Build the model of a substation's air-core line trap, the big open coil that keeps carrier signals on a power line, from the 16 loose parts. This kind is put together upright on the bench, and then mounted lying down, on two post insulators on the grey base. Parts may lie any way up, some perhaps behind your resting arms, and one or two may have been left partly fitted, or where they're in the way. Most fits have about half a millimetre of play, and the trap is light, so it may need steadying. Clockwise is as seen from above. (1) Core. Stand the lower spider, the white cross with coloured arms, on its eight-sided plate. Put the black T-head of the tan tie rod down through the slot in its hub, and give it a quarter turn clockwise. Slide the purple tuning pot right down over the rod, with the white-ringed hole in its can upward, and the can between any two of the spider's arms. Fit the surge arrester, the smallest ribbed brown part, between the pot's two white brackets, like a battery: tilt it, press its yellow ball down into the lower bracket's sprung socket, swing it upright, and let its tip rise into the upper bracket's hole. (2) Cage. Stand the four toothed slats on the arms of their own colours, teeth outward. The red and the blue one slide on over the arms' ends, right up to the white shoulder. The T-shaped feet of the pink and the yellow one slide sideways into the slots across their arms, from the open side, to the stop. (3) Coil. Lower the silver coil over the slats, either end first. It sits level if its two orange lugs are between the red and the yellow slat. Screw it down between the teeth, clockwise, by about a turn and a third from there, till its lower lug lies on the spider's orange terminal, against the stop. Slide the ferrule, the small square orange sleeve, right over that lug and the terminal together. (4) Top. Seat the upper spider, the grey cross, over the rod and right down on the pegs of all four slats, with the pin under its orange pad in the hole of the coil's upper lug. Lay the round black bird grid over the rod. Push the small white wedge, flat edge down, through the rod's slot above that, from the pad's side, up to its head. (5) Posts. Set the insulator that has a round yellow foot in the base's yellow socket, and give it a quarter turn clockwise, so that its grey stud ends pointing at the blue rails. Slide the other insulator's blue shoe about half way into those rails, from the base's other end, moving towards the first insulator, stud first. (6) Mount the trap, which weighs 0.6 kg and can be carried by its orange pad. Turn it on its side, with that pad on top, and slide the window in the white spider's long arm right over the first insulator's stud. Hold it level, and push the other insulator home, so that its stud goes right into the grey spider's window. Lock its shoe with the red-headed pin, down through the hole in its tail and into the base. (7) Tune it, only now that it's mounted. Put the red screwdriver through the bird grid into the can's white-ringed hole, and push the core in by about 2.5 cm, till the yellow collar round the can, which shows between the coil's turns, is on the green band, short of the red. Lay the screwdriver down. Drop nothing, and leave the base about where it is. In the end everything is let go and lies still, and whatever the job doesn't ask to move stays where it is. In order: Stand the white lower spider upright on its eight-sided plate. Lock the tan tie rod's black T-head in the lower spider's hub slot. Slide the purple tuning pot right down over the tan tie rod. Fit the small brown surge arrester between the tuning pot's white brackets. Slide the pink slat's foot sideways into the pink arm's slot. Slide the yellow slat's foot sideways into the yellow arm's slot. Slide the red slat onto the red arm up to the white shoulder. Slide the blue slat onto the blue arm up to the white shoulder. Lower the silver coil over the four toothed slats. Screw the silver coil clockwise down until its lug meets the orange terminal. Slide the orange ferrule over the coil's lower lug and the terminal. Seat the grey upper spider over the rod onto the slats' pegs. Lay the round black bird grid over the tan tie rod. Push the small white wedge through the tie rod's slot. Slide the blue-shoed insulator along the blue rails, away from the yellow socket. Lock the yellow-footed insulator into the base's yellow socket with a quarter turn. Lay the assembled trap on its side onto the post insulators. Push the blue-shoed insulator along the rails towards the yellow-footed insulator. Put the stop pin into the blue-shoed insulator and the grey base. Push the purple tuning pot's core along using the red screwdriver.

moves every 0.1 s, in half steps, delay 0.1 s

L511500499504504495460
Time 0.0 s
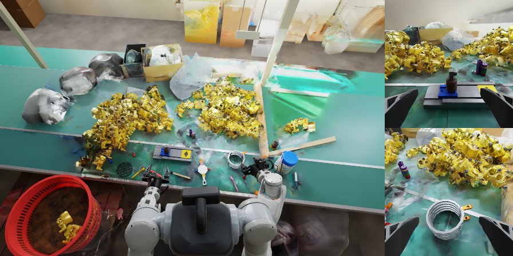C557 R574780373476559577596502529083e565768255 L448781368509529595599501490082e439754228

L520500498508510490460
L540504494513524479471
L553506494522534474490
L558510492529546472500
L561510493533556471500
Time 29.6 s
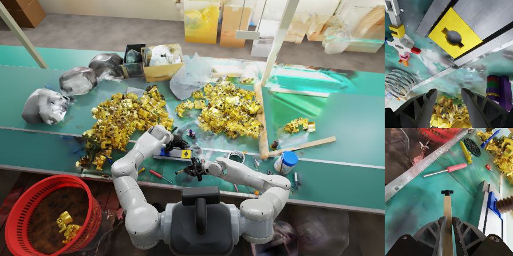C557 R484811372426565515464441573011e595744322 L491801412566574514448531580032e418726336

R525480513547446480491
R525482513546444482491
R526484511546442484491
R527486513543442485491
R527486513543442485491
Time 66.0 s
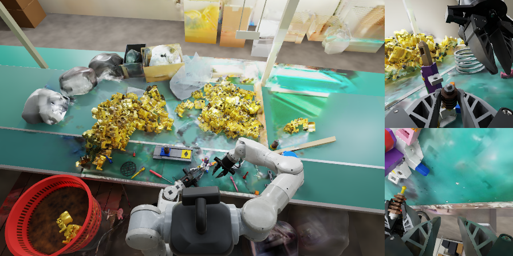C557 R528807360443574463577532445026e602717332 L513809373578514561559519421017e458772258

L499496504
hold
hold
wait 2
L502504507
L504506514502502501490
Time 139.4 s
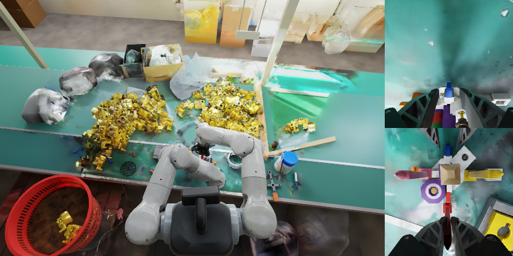C557 R512809400500600499403500475008e555697353 L519822375488587548403500476027e476704344

L497516503
L501506503
hold
hold
hold
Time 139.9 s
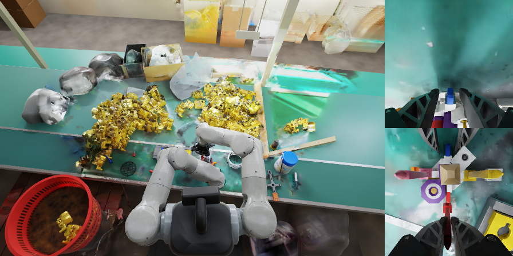C557 R512809400500600499403500475008e555697353 L519824376488587548403500476027e474709345

hold
L498500499500500500473
L498500499502500501473
L498500499500500500486
L500500500500502500493
L501500498500500500493
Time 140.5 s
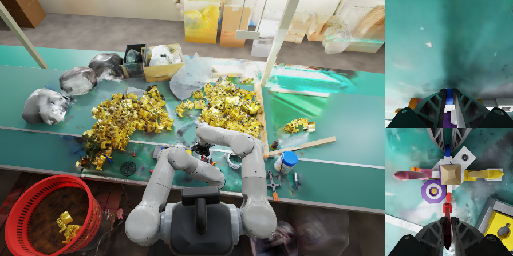C557 R512809400500600499403500475008e555697353 L518824376488587548403500476008e474709345

L501500498500500500493
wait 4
R499500496
R498498493502500501494 L500502500
R501498492
R504500493498500499494
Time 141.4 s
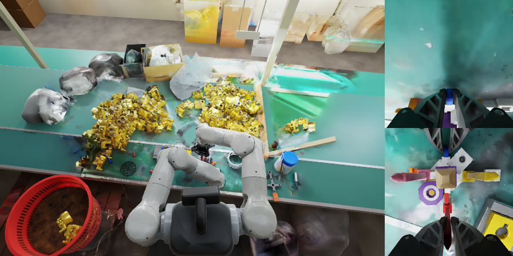C557 R512808400499600500403499475008e555697353 L518824376488587548403500476008e474709345

R504500493 Le484518503
R504500493 Le480520504
R503502491
R503502491498500499494
R504500487
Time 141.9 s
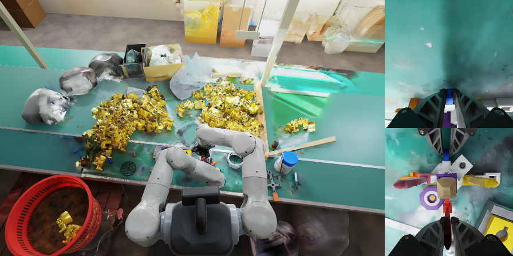C557 R512808398500600499403500475008e556696353 L518824376488587548403500476008e472711345

R504500487
R504500487 Le482520502
R504500489498500499494 Le480522502
R502500488
R501500490
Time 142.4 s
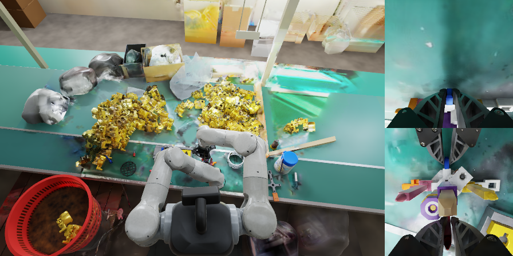C557 R513808395500600498403500475008e557695353 L518824376488587548403500476008e470712346

R502500494
R501500496
R501500496
R501500496
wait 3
R499500497497498501514 L498502499500500500514
R499500497497498501511 L497502501500500500512
R499500504502502501508 L497500501502500501509
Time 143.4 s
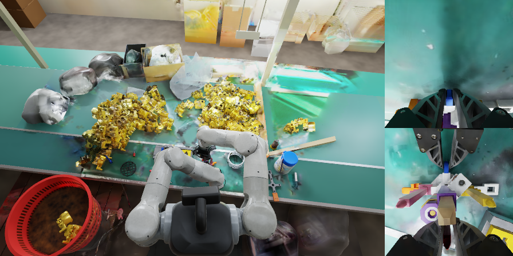C557 R513808394500600497403499474014e558695353 L519825375489587548403501476014e470713346

R501500504 L499496504
hold
hold
hold
hold
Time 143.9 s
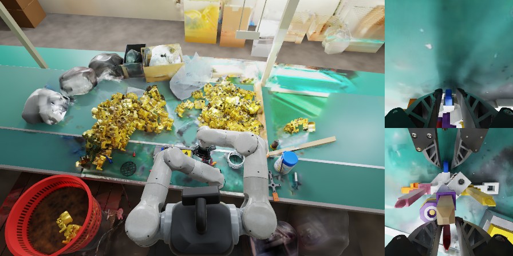C557 R513808394500600497403499475018e558694352 L518825376488587548403501476019e469713346

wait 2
R499488502 L501488496
R501476503 L503476491
R504454501497498501500 L480462489
R506440500497496503500 L458456488
R533454507497492508500 L418462493501496503500
